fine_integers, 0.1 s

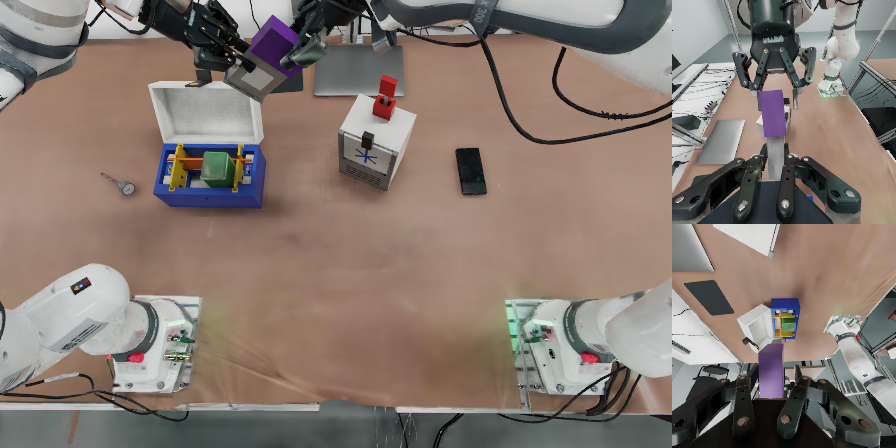R 457 126 477, -2 71 -71, -100 1 4, 58. L 464 204 451, -1 -71 -71, -100 1 0, 25. Camera -16 32 933, 31 2 -95, 0 -100 -2
45750,12558,47658,-17483,17913,7676,5766,46399,20402,45097,17449,-17697,7274,2518

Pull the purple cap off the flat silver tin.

46146,12941,47837,-17334,17787,7655,5669,46413,20367,45082,17452,-17705,7279,0
